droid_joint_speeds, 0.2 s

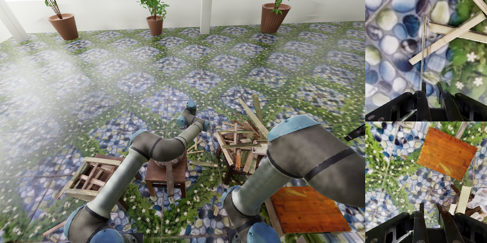R joints 19 -78 78 -89 -80 -90, 359 -764 531, 16 7 -99, -35 94 1, 24. L joints 58 -11 32 -114 -85 -81, 845 -61 55, 9 5 -99, -76 65 -3, 23. Camera -84 -8 1150, 69 0 -73, -3 -100 -3

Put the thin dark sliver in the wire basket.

[0.00, 0.00, 0.00, 0.00, 0.00, 0.00, 0.72, 0.00, -0.05, 0.11, -0.07, 0.00, 0.06, 0.74]
